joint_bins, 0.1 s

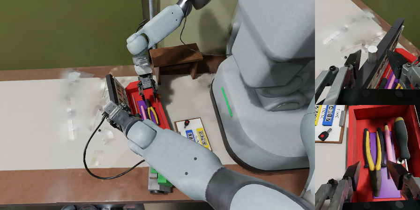R joints -37 55 -20 72 -7 0 -66, 382 -100 109, -13 55 -82, 98 20 -2, 49. L joints 2 -43 70 -88 -82 3 5, 542 23 264, 47 -70 -54, -69 -67 27, 46. Camera 379 439 911, -3 -54 -84, -100 8 -1

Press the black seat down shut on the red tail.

132 123 133 137 135 122 121 125 129 126 128 130 128 128 128 116
